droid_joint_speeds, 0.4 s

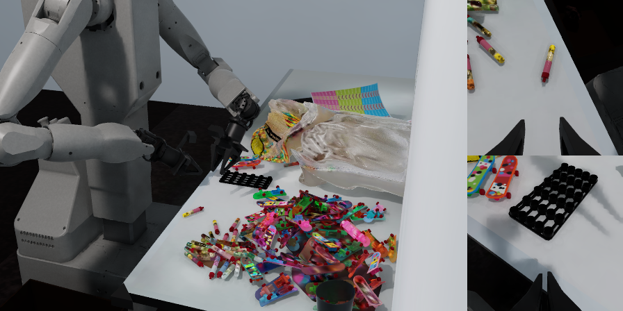R joints 12 -50 50 123 -34 -17 -25, 322 -67 45, 68 46 -58, 56 -83 0, 5. L joints 32 23 -61 -95 -4 29 65, 419 -153 108, -23 -63 -74, -94 34 0, 30. Camera 975 -1714 903, -28 87 -41, 95 31 0

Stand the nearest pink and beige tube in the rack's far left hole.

[0.00, 0.00, 0.00, 0.00, 0.00, 0.00, 0.00, 0.96, 0.10, -0.23, -0.22, 0.26, -0.11, -0.19, 0.09, 0.66]
